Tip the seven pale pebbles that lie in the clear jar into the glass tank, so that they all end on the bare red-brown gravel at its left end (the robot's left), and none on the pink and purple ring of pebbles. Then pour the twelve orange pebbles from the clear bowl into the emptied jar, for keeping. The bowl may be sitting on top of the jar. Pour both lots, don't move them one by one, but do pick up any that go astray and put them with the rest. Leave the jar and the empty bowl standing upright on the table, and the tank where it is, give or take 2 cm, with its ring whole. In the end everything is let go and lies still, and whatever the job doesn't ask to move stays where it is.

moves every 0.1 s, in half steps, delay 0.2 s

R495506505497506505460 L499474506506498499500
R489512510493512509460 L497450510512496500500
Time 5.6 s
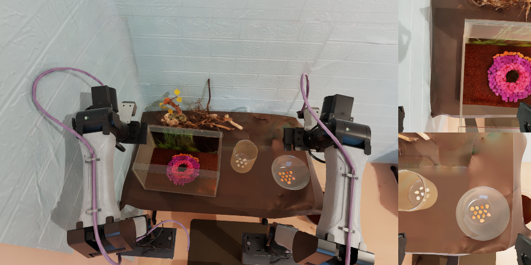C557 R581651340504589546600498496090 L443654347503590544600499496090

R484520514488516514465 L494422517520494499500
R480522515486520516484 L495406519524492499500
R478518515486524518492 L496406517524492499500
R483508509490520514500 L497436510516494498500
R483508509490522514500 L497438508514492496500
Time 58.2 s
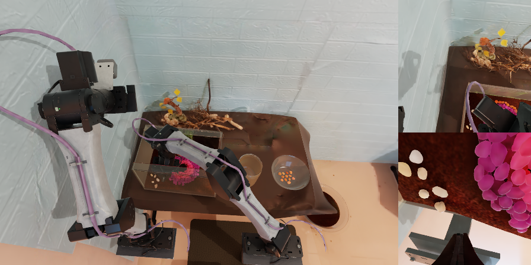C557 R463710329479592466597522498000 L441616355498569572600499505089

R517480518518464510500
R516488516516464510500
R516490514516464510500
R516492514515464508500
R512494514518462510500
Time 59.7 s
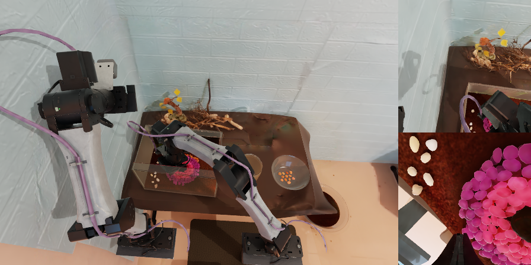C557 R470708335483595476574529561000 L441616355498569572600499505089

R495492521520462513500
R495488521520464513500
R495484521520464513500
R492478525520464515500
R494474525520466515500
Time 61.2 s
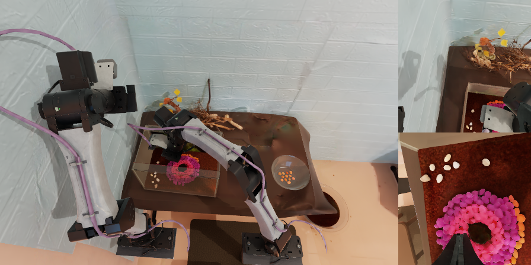C557 R470690344470595495520512597000 L441616355498569572600499505089

R495390507519488521500
R495390505519490521500
R496422501512492516500
R496452499506494511500
R493478497501496506500
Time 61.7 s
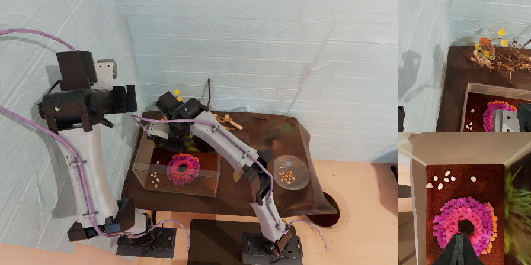C557 R470671346460591505513500599000 L441616355498569572600499505089

R492490499
R490492501499498506500
R488494502499498506500
R488494502501500506500
R490498503
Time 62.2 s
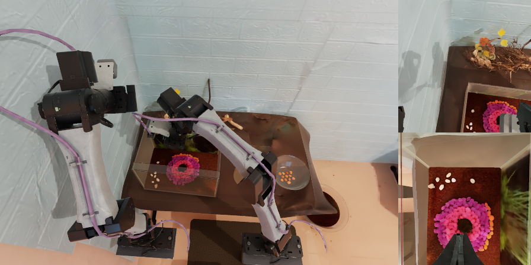C557 R471667345458591505511499599000 L441616355498569572600499505089

R492502503
R492502503
R494502503
R496504503
R498504500
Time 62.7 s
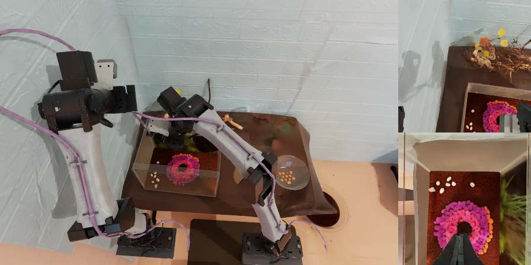C557 R470666346456590506511499599000 L441616355498569572600499505089

R498504500
R500506498
R500506498
R500506498
R502504498
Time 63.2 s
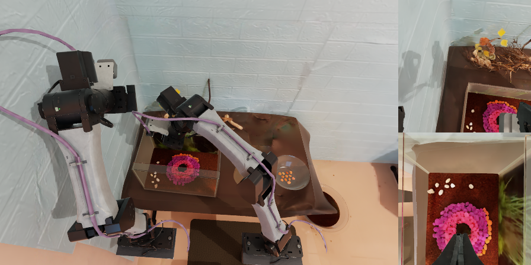C557 R469666346456589506511498599000 L441616355498569572600499505089

R502504500
hold
hold
hold
R517500504497508496535
R531500508495516495535
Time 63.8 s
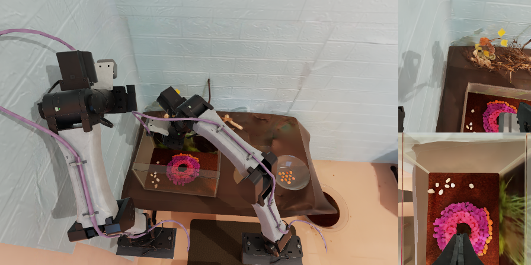C557 R470666346456590506511499599000 L441616355498569572600499505089

R558496512493530491520
R581488519492542489500
R600472520494550489500
R606462517496554488500
R607466515496554486500
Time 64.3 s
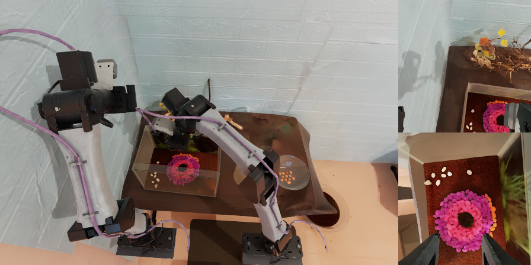C557 R476669348461592506525504597035 L441616355498569572600499505089

R607474513494556485500
R609484511491556483500
R610488508491556483500
R612488504492556485500
R611486502494556485500
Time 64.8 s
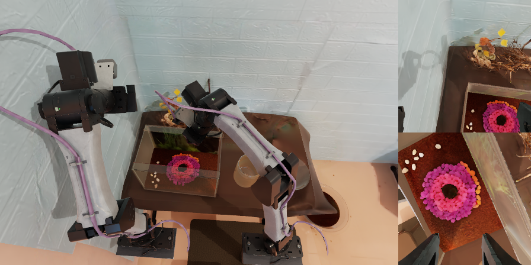C557 R495666352472595513555505583035 L441616355498569572600499505089

R609486502494556485500
R607490503494556485500
R607496501493556483500
R607502499493556483500
R603506497493556483500
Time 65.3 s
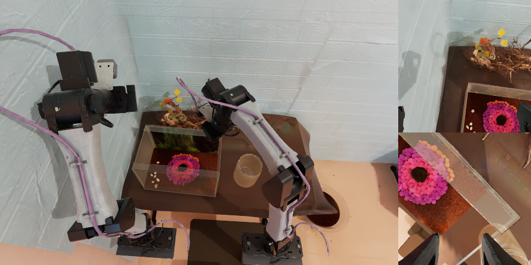C557 R513667355484598515581504559035 L441616355498569572600499505089

R599508498493556483500
R595514500493556483500
R591518501493556483500
R589522499491556481500
R587524500491554481500
